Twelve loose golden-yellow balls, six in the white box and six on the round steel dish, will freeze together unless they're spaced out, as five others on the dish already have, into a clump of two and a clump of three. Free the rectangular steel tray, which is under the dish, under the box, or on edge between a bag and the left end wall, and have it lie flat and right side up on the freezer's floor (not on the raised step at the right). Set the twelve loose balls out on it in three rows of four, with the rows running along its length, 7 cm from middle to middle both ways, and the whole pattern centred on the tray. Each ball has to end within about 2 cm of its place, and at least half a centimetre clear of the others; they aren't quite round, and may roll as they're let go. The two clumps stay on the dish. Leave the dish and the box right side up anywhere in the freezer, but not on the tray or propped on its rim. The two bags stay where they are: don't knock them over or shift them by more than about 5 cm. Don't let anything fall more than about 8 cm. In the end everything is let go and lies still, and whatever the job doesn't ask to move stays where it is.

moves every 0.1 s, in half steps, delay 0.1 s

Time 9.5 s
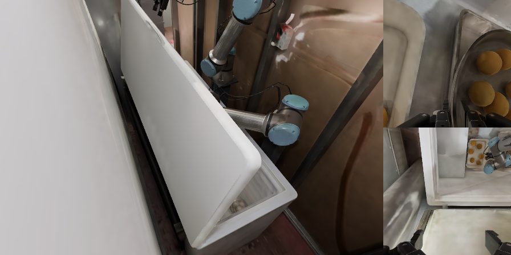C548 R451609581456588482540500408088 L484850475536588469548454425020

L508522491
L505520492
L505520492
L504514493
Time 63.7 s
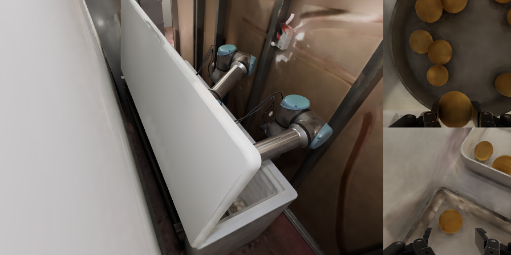C548 R478843451467593514559509580064 L508846365481598501538509408047

R497496498
hold
hold
hold
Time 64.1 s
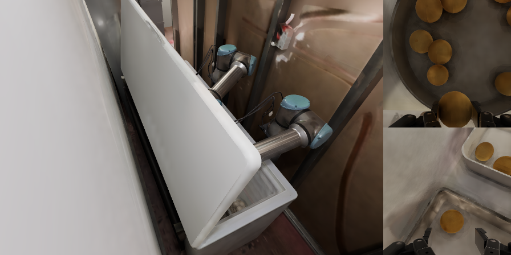C548 R478842450466593514559509580064 L508846365481598501538509408047

hold
R493504515499502497500
R476512553498508489500
R456524607495516478500
R441532664491524466500
R437534707484530459500
R443528727477534454500
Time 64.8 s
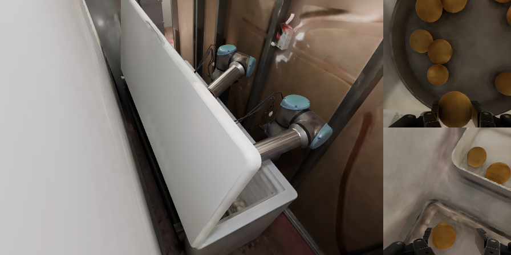C548 R473844461475596514564506576064 L508846365481598501538509408047

R458520722471536456500
R475510695470534462500
R486502648475528472500
R495500597482518484500
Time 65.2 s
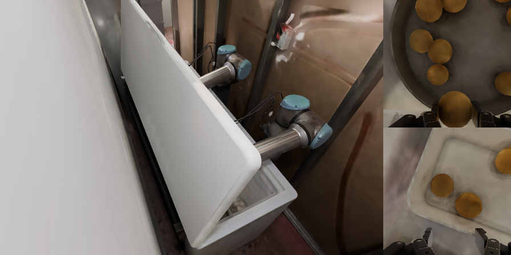C548 R466847488494600506575500566064 L508846365481598501538509408047

R498498556489510491500
R501498529493506496500
R501500513
R501500506
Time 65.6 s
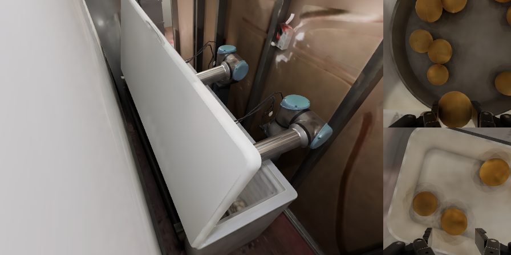C548 R466847497499600501579500561064 L508846365481598501538509408047

hold
hold
hold
L489502517500504500490
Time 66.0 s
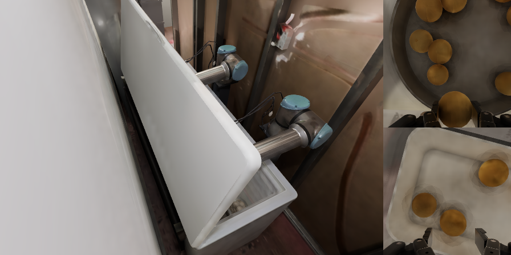C548 R466847497500600500579500561064 L508846365481598501538509408047

L457502563499514497490
L419502631498530496490
L381502709497548493490
L396502685496542495490
L384500737496552495490
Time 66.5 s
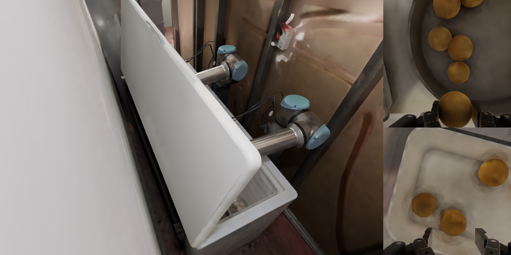C548 R466847497500600500579500561064 L500847378483598503528508404047

L388498772494558494490
L411496725496548495490
L422496749496550495490
L439496736495546497490
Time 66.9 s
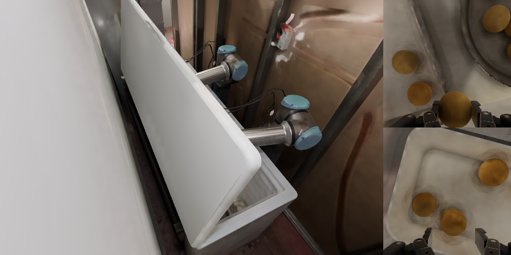C548 R466847497500600500579500561064 L488847407486599504507505400047

L454494706495540497490
L468494650497528498490
L480494594498518499490
L487494551500510500490
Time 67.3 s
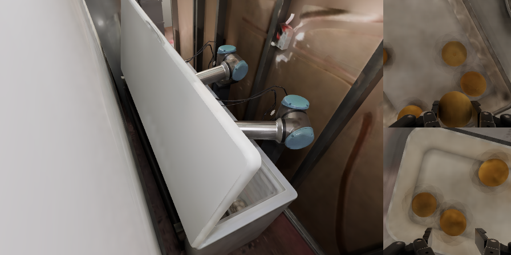C548 R466847497500600500579500561064 L482847431489599505490503401047

L489494524
L491494513
L493494507
L492496505
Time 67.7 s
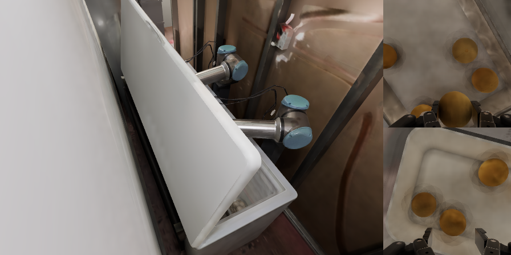C548 R466847497500600500579500561064 L482847435489599505487503401047

L494496501
L496498500
hold
hold
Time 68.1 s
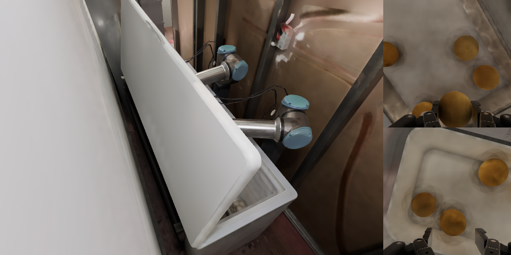C548 R466847497500600500579500561064 L481846436489599505487504401047

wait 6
R500510504 L502512501
R496520510 L499522502
R496532510 L499532502
R497540508 L499540502
R498546506 L499544502
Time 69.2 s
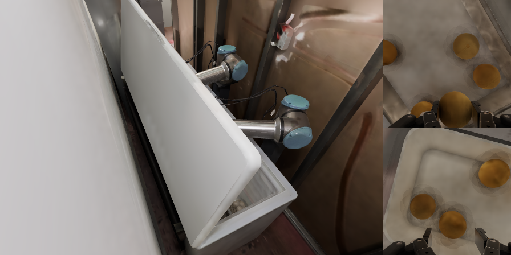C548 R466849498500600500580500561064 L480848436489599505487504401047

R501548503 L499546502
R502548501 L499546502
R502546501 L499546502
R500542500 L499544502
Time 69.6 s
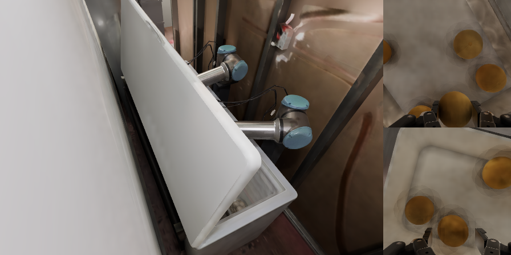C548 R465855498500600500580500561064 L480853436489599505487504401047

R500538500 L498542503
R500526500 L499538502
R502518501 L499534502
R502508501500498500460 L501526503498500499516
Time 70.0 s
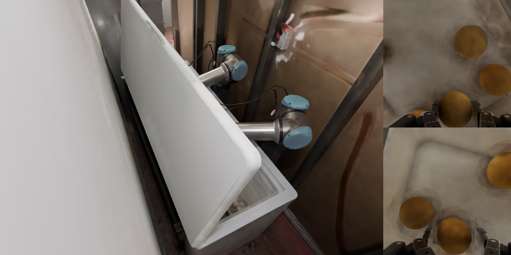C548 R465859498500600500580500561064 L479858436489599505487504401047

R502502501500498500460 L502518501498500499516
R502500501500500500460 L503510502498500499516
R500498500 L504506500500500500516
R500496500500500500460 L504504500500500500512
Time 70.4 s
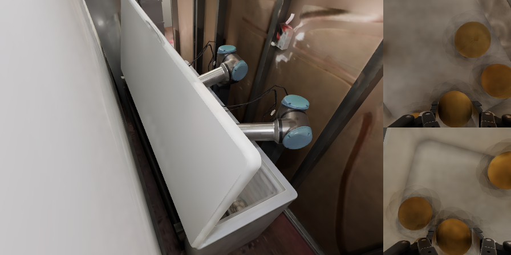C548 R465860498500600500579500561052 L479860436489599505487503401057

R500494500501500498460 L504504500
R500476500500500500460 L504488500
R498456499500500500460 L506472499
R497426498 L508448498
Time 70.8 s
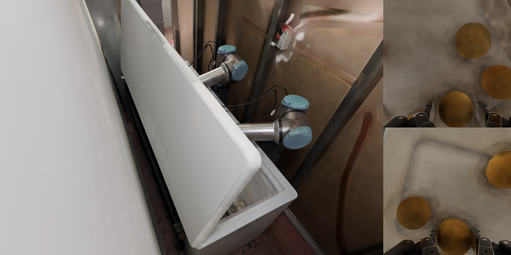C548 R466859499500600500579500561049 L479860436489599505487503401063

R497404498 L503424499
R497404498 L501424498
R497412498 L501428498
R497436498 L499448497
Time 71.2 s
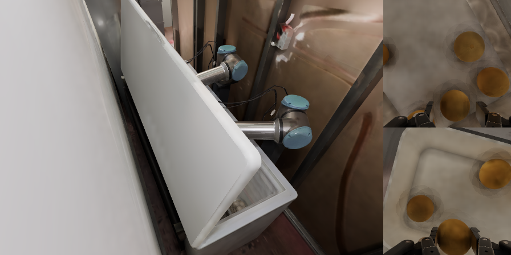C548 R466850499500600500579500561049 L481854436489599505487503401062

R497460498 L498464499
R498476499 L496478500
R498488499 L496486500
R497492498 L496492500
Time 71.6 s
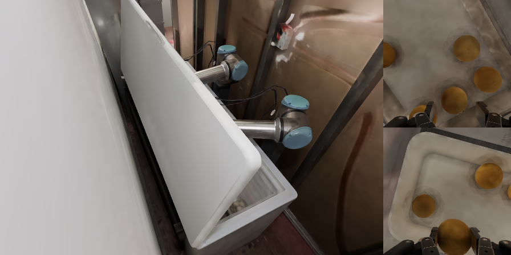C548 R466844499500600500579500561049 L481849436489599505487503401062

R497494498 L496494500
R497496498 L496494500
L497496501
hold
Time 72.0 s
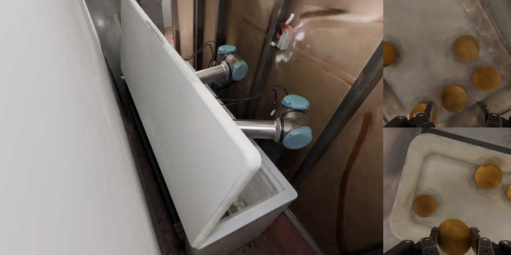C548 R466843498500600500579500561049 L481848436489599505487503401062

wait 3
L501502484500494500500
L507502438501478498500
L516502370501454498500
L536502295502426497500
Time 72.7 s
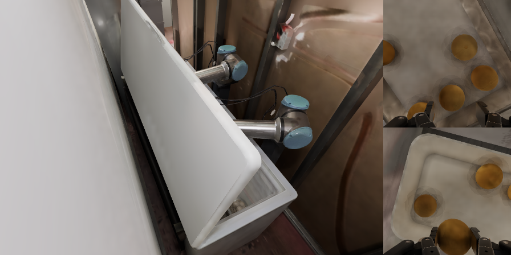C548 R465843498500600500579500561049 L481848433489599505490503401062

L563502227503400495500
L556502270502414497500
L584500238505400496500
L568500308504426498500
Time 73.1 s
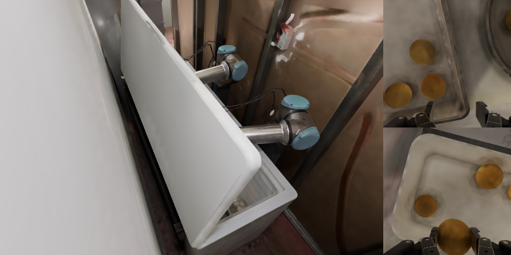C548 R465843498500600500579500561049 L486848407489599502524504403062

L599500274504410498500
L632500249504396498500
L612500294504414498500
L638500284504406498500
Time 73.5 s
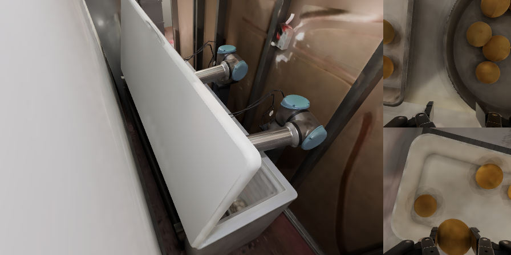C548 R465843498500600500579500561049 L497848379490599500558506419062

L646500297504406498500
L650500313504410498500
L629500350503426499500
L591500399501450498500
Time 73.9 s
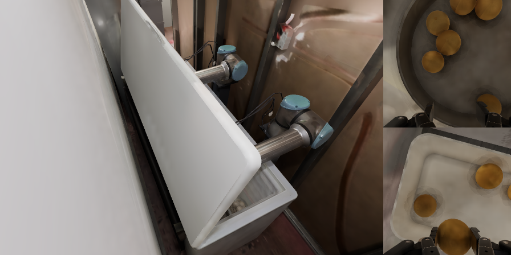C548 R466843498500600500579500561049 L513848355491600498584506446062

L557500441500470500500
L529500469500484500500
L514500485500492500500
L507500493
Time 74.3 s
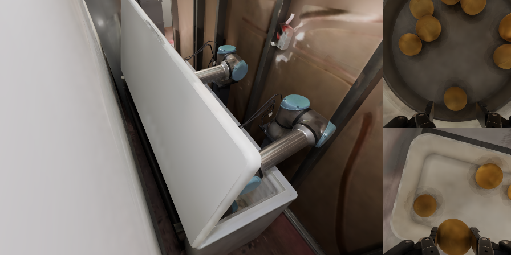C548 R466843498500600500579500561049 L522848345492600497592506461062

L504500498
hold
hold
hold
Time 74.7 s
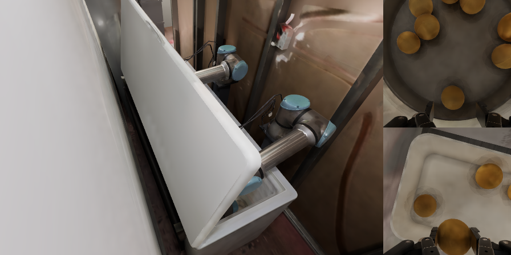C548 R466843498500600500579500561049 L523848345492600497592506462062

R507500485500496500490
R531502444500484500490
R569504388500468500490
R617506328500452500490
R666508285500438500490
R644506324500448500490
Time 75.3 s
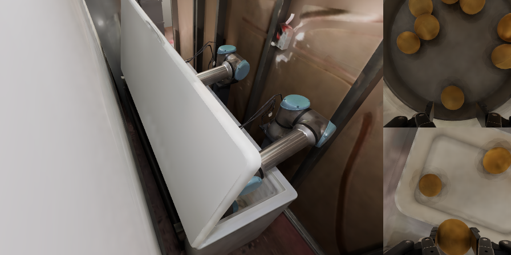C548 R473844487500600500572500570049 L523848345492600497592506462062

R673506318500444500490
R690506329500444500490
R654506370500456500490
R655506383500458500490
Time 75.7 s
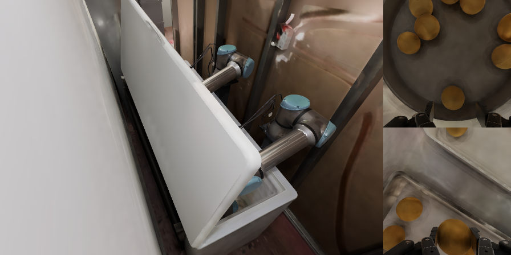C548 R493844464500600500553500584049 L522848345492600497592506462062

R626504414500466500490
R590504441500476500490
R559502464500486500490
R532502480500492500490
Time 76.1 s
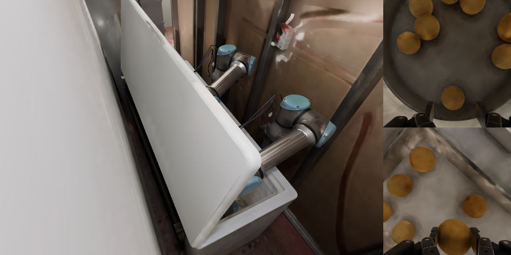C548 R508845453500600500540500592049 L522848345492600497592506462062

R515502491
R508502495
R504500498
hold
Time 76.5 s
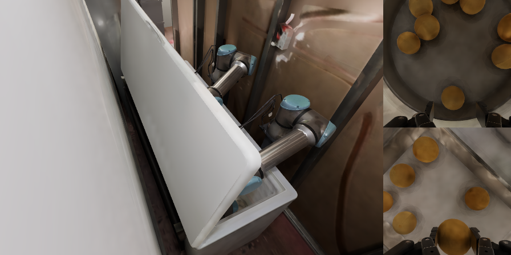C548 R511845451500600500538500592049 L522848345492600497592506462062

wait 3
L498512499
L498522499
R499512502 L498532499
R499524502 L502542501
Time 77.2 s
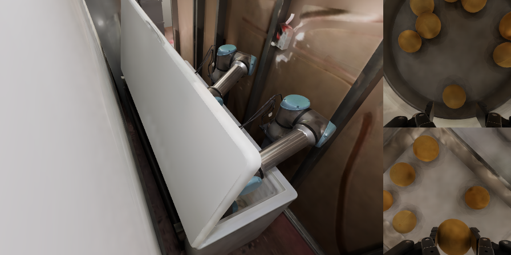C548 R511845451500600500538500593049 L522849344492600496592506462062

R499534502 L502546501
R500542500 L502548501
R500546500 L502550501
R500548500 L502550501
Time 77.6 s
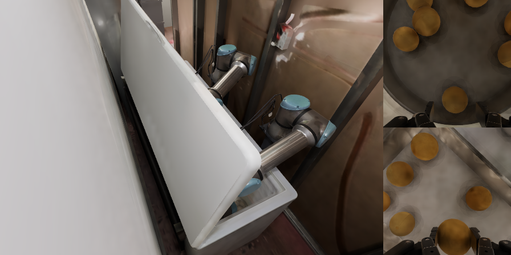C548 R511848451500600500538500593049 L521853344492600496592506462062

R500550500 L503548502
R502550501 L503546502
R502548501 L503540502
R501546503 L503536502
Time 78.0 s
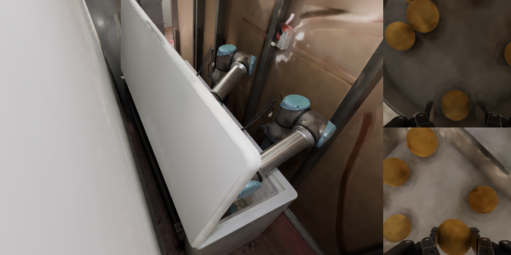C548 R511854451500600500538500593049 L521859344492600496592506462062

R502540501 L503526502
R502536501 L503520502
R500526500500500500515 L505512503501500498460
R500518500500500500515 L505506503501500498460
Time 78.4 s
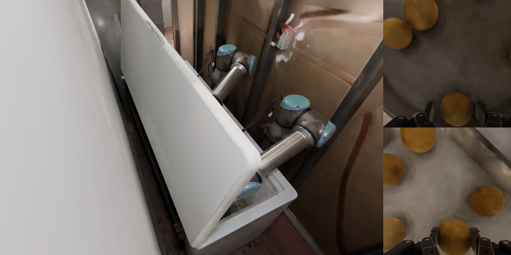C548 R511859451500600500538500593049 L521861344492600496592506462062

R500510500500500500515 L505502503501500498460
R502506501500500500515 L505500503
R502504501500500500515 L505500503500500500460
L503498502500500500460
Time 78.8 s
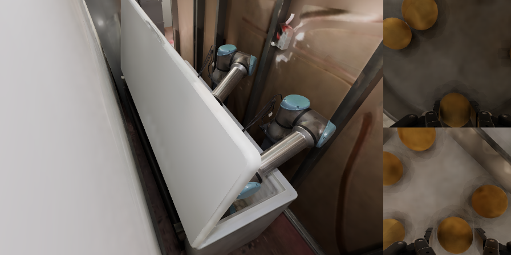C548 R511861451500600500538500592063 L521862344492600497592506462044

R500478500 L503480502500500500460
R500454500 L503464502500500500460
R500416500 L506436502
R496386495 L508416503
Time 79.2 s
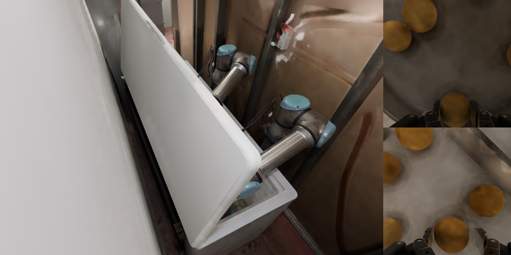C548 R512859452500600500538500592063 L521860344492600497592506462044

R496386495 L508416503
R496394495 L506422502
R497422498 L504446500
R497448498 L502466501
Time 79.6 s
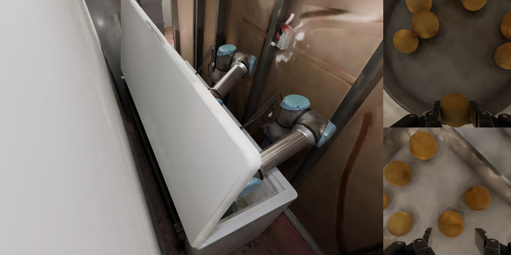C548 R512847451500600500538500592063 L522850345492600497592506462044

R497470498 L502482501
R498482496 L500490500
R496490495 L500496500
R496494495
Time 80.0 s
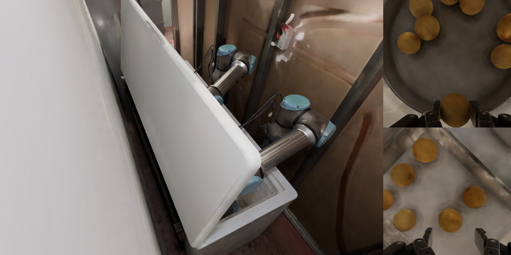C548 R512842451500600500538500592063 L523847345492600497592506462044

R498496496
hold
hold
hold
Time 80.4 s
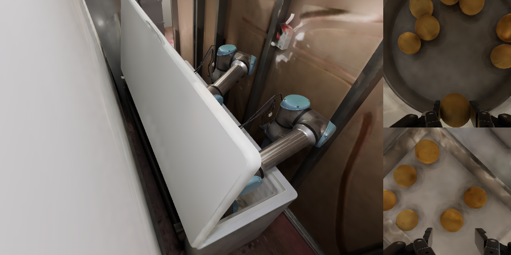C548 R511842451500600500538500592063 L522847345492600497592506462044

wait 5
R502502504
R502502504
hold
hold
hold
R482504517503506502500
R435512561513524509500
R372522630526548519500
R315530707541574529500
R340524683536566525500
R325520737543578532500
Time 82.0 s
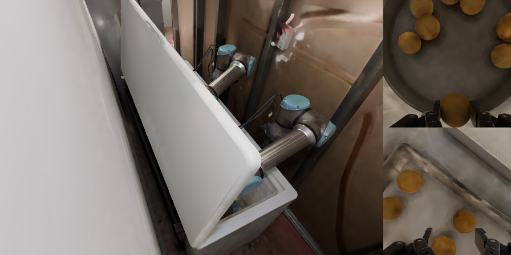C548 R499844464494599509553495585063 L522847345492600497592506462044

R375512681533558523500
R367508726539570528500
R375502752544574531500
R404498707536560525500
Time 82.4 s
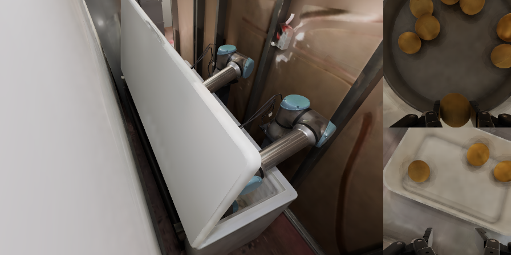C548 R481846489488595528575490565063 L522847345492600497592506462044

R418494706536558525500
R442492665529546518500
R461494617520532513500
R476494575513520509500
